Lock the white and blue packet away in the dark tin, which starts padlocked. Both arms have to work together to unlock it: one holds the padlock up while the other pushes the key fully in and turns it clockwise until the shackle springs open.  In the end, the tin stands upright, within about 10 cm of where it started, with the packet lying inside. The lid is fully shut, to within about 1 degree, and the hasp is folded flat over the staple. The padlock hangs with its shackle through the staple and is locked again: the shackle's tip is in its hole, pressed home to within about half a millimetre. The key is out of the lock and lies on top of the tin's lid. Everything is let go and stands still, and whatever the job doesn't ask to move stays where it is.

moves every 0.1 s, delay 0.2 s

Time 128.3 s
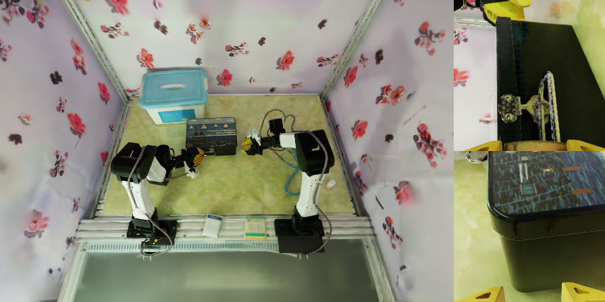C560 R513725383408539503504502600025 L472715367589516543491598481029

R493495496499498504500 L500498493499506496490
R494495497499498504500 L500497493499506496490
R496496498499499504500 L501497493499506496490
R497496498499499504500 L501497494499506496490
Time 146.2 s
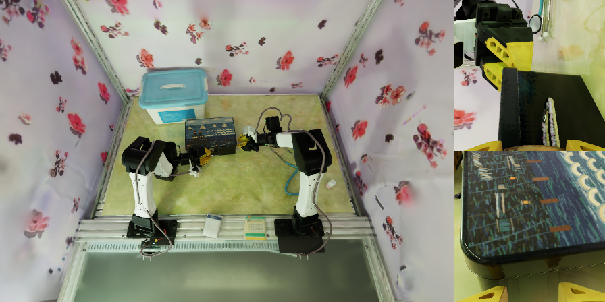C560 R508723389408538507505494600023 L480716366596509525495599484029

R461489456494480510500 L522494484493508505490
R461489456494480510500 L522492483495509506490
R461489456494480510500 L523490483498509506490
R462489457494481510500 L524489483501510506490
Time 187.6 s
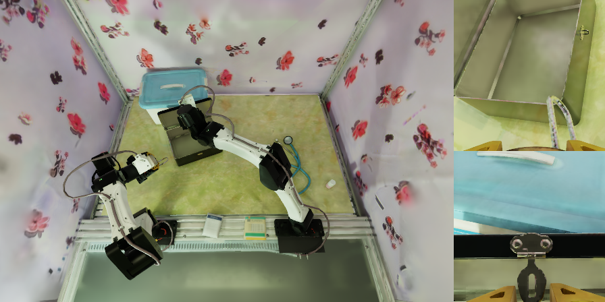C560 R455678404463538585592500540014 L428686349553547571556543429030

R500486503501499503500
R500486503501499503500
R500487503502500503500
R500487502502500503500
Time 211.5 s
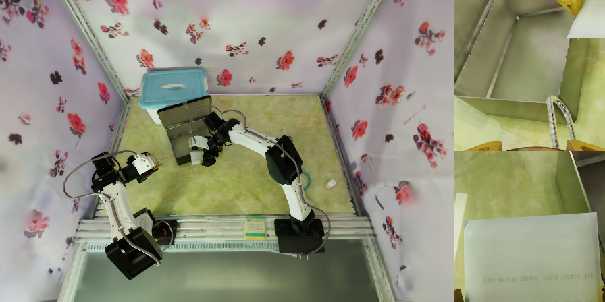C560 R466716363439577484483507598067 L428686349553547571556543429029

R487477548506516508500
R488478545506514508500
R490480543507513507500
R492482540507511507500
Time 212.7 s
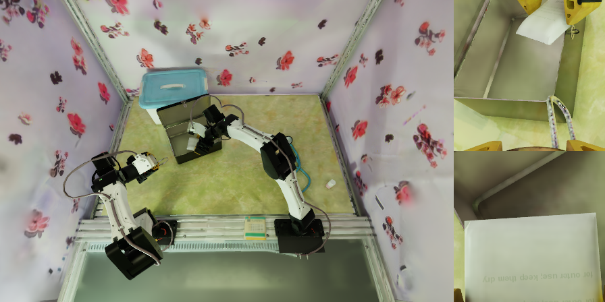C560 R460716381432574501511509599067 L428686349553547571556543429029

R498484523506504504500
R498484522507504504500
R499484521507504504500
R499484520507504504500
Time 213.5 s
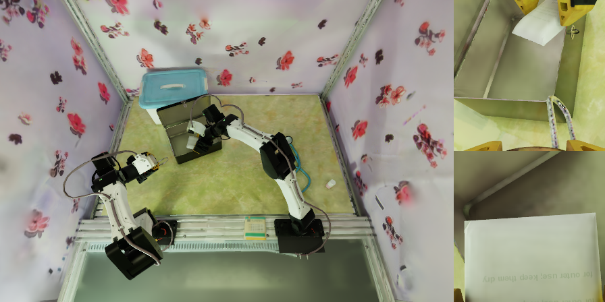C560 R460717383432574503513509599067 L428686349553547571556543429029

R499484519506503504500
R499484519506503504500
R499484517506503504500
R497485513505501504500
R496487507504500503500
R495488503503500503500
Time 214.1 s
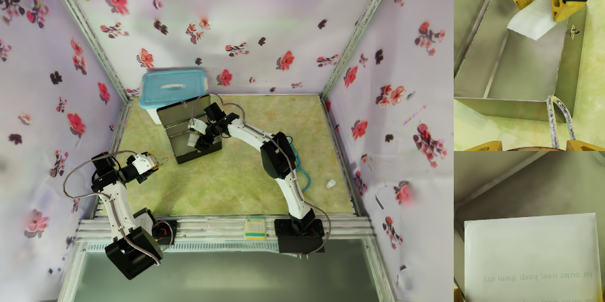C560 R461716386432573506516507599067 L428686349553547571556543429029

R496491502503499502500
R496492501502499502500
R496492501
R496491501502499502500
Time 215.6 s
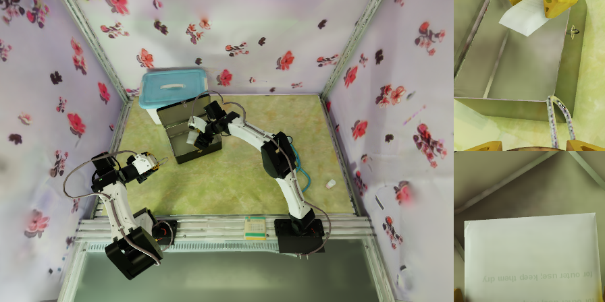C560 R460714388431572508516505599067 L428686349553547571556543429029

R490502513
R488507517
R492514515499498499500
R496520511498498497500
R497524508497497496500
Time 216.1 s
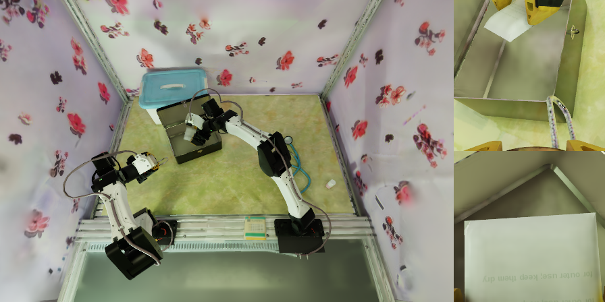C560 R456714393429569510516502599067 L428686349553547571556543429029

R498527504497496496500
R498529502497496496500
R500530499497496496500
R500529499497497496500
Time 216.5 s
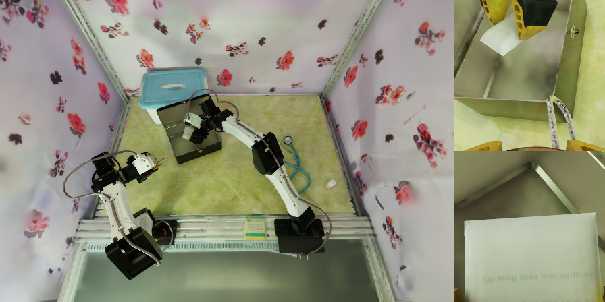C560 R453720399429570510516502599067 L428686349553547571556543429029

R502519497497497497500
R502516496498497497500
R503515495498498497500
R502515496498498497500
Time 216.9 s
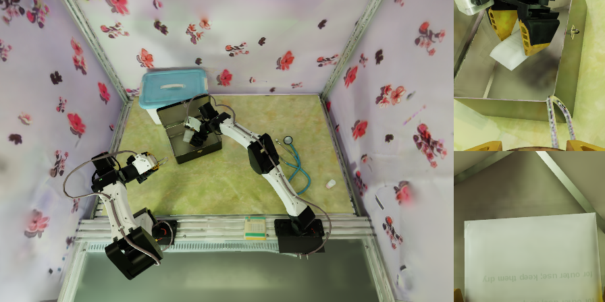C560 R452729400431572509515503599067 L428686349553547571556543429029

R502514496498498497500
R502514497499498497500
R503512496499498497500
R502511496499498498500
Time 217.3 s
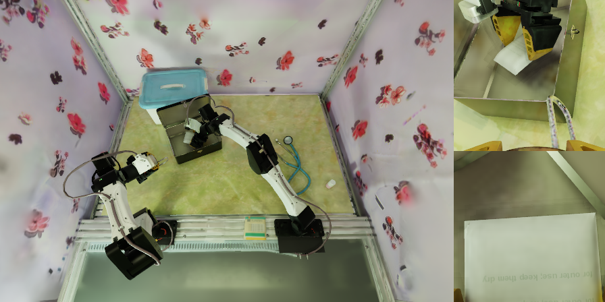C560 R452732400432573508515504599067 L428686349553547571556543429029

R502510496
R502511497
R501511497
R501511497
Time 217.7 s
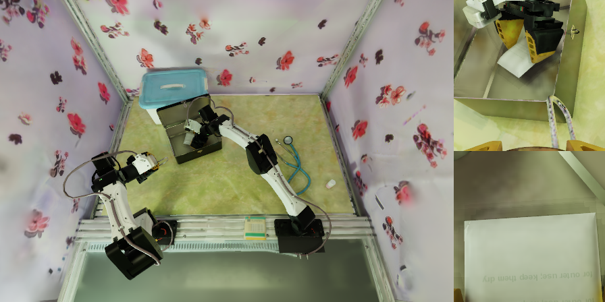C560 R452734400432573507515504599067 L428686349553547571556543429029

R501510498
R501509497
R501510497500498498500
R502510497
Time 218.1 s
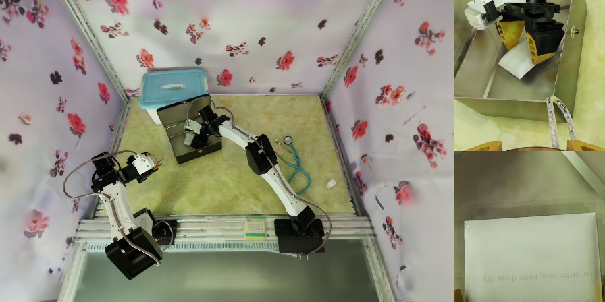C560 R452735400432573507515504599067 L428686349553547571556543429029

R501509497
R501509497
R502509497
R502509496
R502509496
R502509496
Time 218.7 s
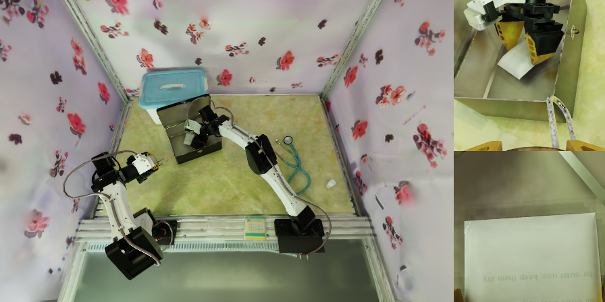C560 R452735400432573507514504599067 L428686349553547571556543429029

R502510496
R502509496
R502509496
R502509496
R502509496
R502509496
R502509496
R502509496
R502509496
R502509496
R502509496
R502509496
R502508497
R502508496
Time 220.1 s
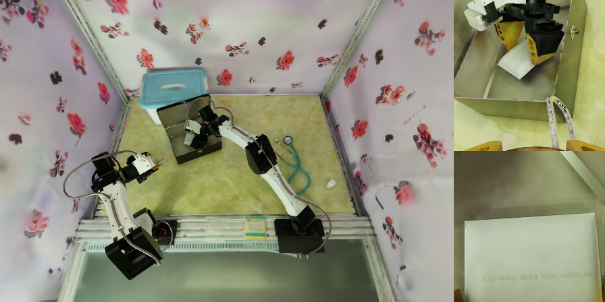C560 R452735400432573507514503599067 L428686349553547571556543429029

R502508496
R502508496
R502508496
R503508496
R503508496498500498514
R502508496498500498511
R502507496499500498505
R502504497
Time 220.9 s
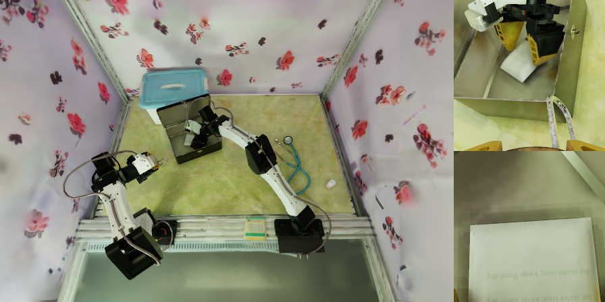C560 R452736400432573507513503599076 L428686349553547571556543429029

R502502497
R502502497
R502502496
R502502496
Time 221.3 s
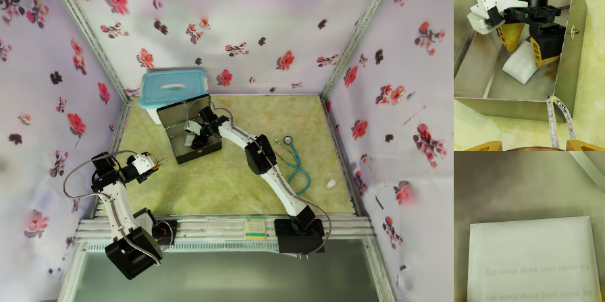C560 R452737400433574507514503599078 L428686349553547571556543429029

R502502496
R501501497
R501501497
R502501497
R502501497
R502501497
R502501497
R502501497
R502501497
R502501497
R502501497
R502501496
R502501496
R507497498
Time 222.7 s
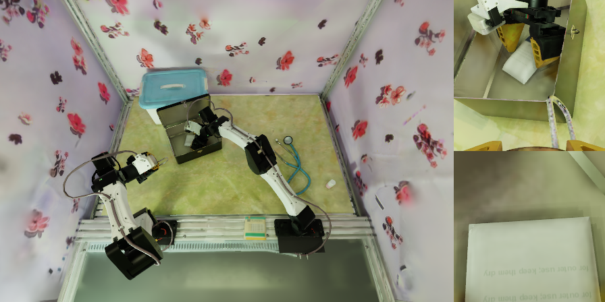C560 R452737400433574507513502599078 L428686349553547571556543429029

R511492499
R514488499
R518484499498500498500
R522483499498501498500
R526481499498503498500
R529481497498505498500
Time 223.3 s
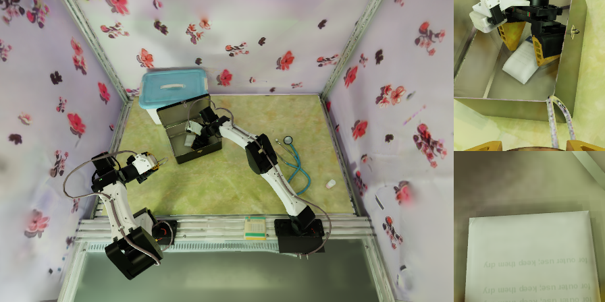C560 R453737400433574507513502599078 L428686349553547571556543429029

R529481497499507499500
R527482498500508500500
R526482499501509501500
R526482501501510501500
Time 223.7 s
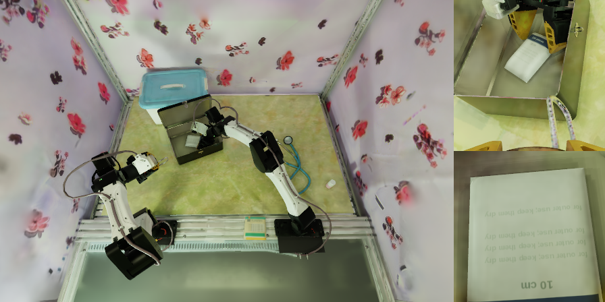C560 R461737399435576507515504599078 L428686349553547571556543429029

R527482502501511502500
R527482503501512502500
R528483503501512501500
R520482506501510501500
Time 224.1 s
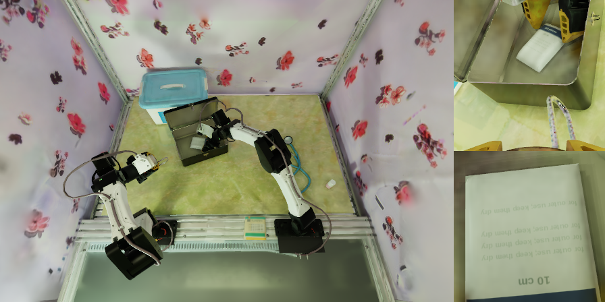C560 R469737396436576511521504598078 L428686349553547571556543429029

R519482506501510501500
R518482505502509502500
R520483504501509501500
R516482505501508501500
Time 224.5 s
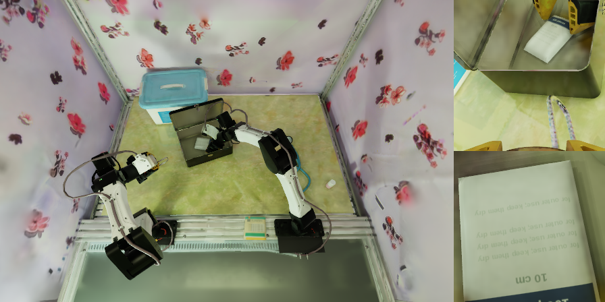C560 R475737395437576515527504596078 L428686349553547571556543429029

R513483506501508501500
R513483505501507502500
R515483505501507501500
R514483505501507501500
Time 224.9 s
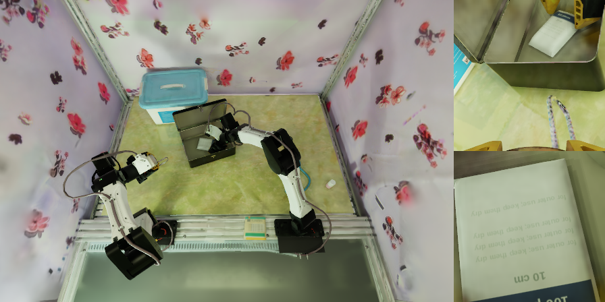C560 R478737394437576517531504595078 L428686349553547571556543429029

R513483505501507501500
R512483504501506501500
R511483504501506501500
R510483505501505501500
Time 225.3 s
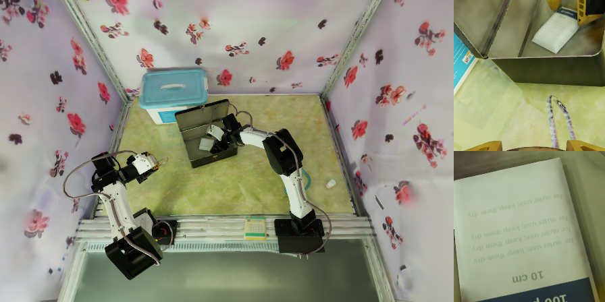C560 R480737394438576519533504594078 L428686349553547571556543429029

R508482505501505501500
R507483505501505501500
R507483505501505501500
R507483505501505501500
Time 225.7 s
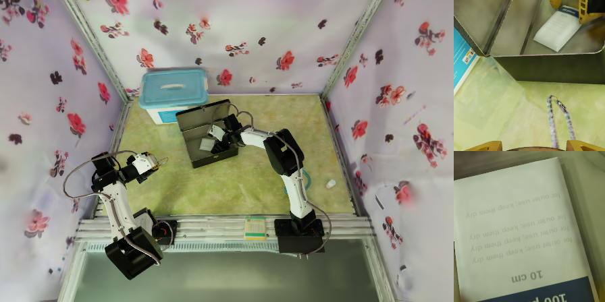C560 R481737394438576520535504594078 L428686349553547571556543429029

R507483505501504501500
R507483505501504501500
R505483505501504502500
R504483504501503502500
R503483504502502502500
R502483504502502502500
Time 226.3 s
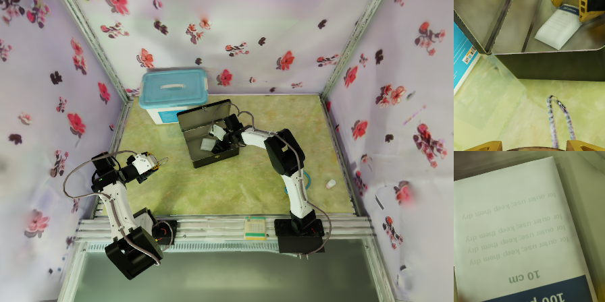C560 R483737394439576521537504593078 L428686349553547571556543429029

R502483504502502502500
R501483504502502502500
R501483504502502502500
R501483504502502502500
R501483504502502502500
R501483504502502502500
R501484504
R501488504
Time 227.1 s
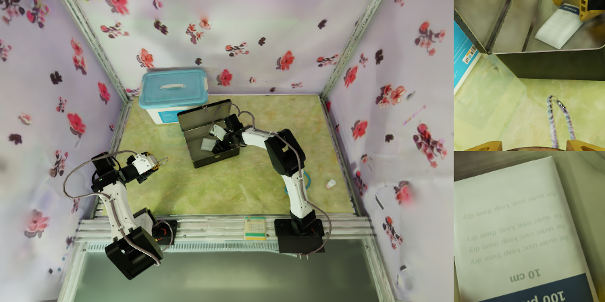C560 R483737394439576521538504592078 L428686349553547571556543429029

R500495502
hold
hold
hold
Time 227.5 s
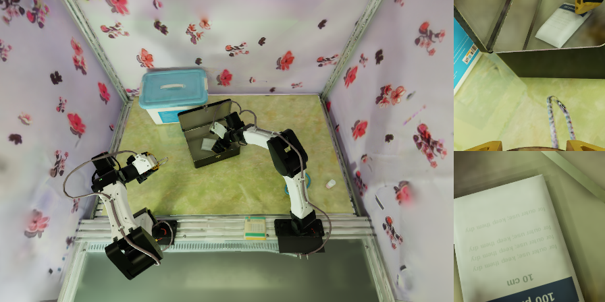C560 R483733396438575524539503592078 L428686349553547571556543429029

R498487498
R496474497
R497461492501502501491
R497450489503503502491
R498447482505507504483
R499455473504509505487
R499468466504513505484
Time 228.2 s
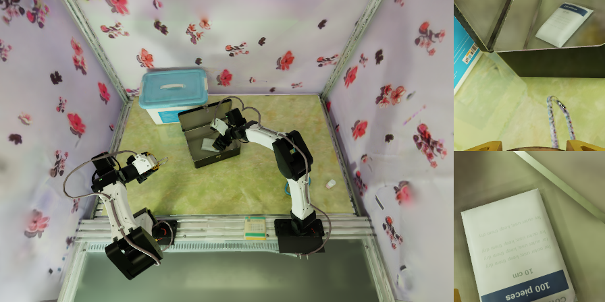C560 R485722395438574528543502590067 L428686349553547571556543429029

R497472470506516507491
R495469479510519509487
R493464486512522512491
R490459497514524513494
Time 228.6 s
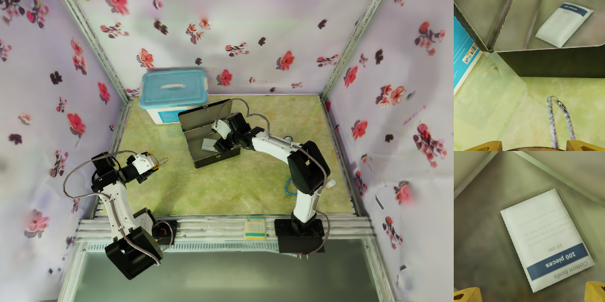C560 R487712384440572535551501586049 L428686349553547571556543429029

R490457503514524513500
R490456509514525513500
R492457511514525513500
R492458512513525513500
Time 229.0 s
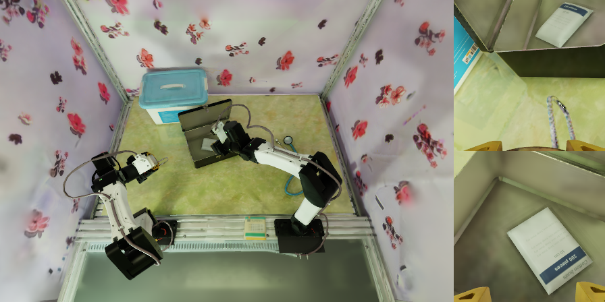C560 R486701379444562556569498572040 L428686349553547571556543429029

R492457513513525513500
R491455517513522513500
R488452522513520513500
R486456527512516511500
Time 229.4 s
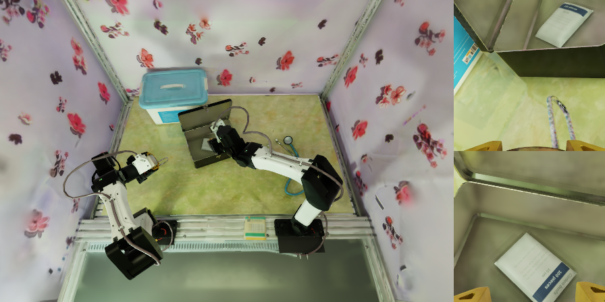C560 R485694380455553572583497555040 L428686349553547571556543429029

R484466529510513509500
R483481527507510506500
R484489524505508504500
R486492519504506503500
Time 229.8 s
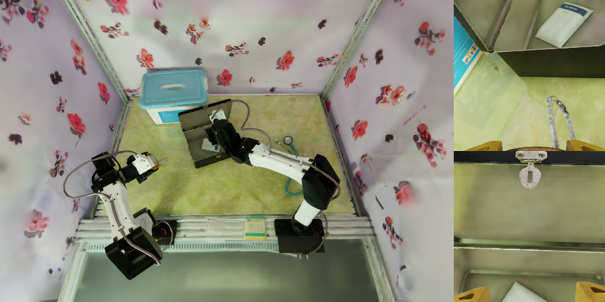C560 R484680387462541583591500542040 L428686349553547571556543429029

R487492515504504503500
R489495511503503502500
R490498509503503502500
R490500509502502501500
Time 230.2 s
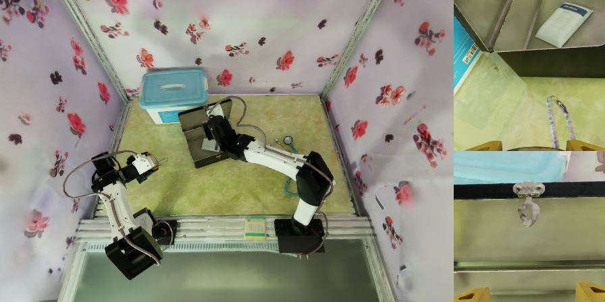C560 R482678391464538585592501538040 L428686349553547571556543429029

R490500508
R489500508
R490501507
R490502507
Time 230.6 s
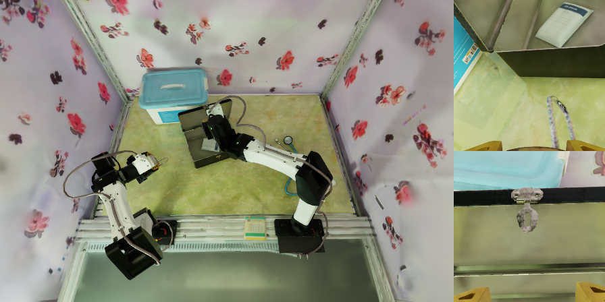C560 R482677391465538586593502537040 L428686349553547571556543429029

R490503507
R491503507
R491503507
R491502507
R491502507
R491502507
R490502507
R490502507
R492502505
R494501504
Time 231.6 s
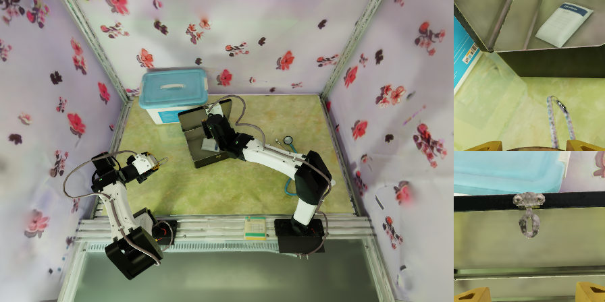C560 R481677392465537586593502537040 L428686349553547571556543429029

R494500504
R494500504
R494500503
R494500503
R494500503
R494498503
R494498503
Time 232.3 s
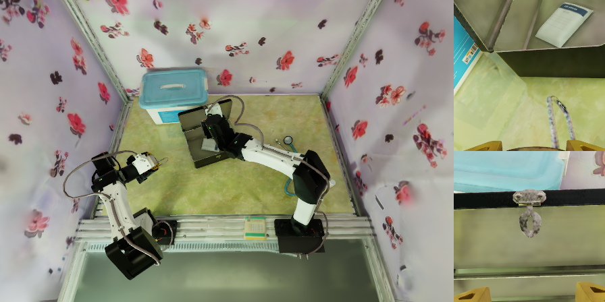C560 R481678393466538586593501536040 L428686349553547571556543429029

R494498503
R494499502
R494498502
R495498502
R496497502
R496497502
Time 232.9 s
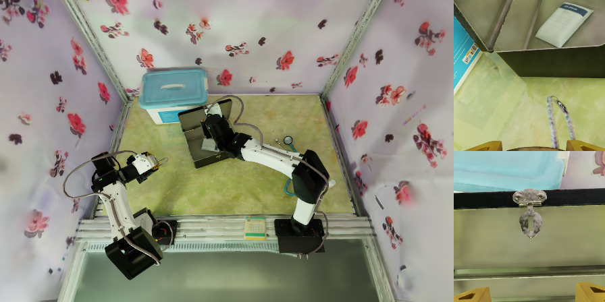C560 R481678393466538586593501536040 L428686349553547571556543429029

R496498502
R496497501
R493497510
R490497516502501502500
R490498516
R493500516501501501495
R494499514501500501495
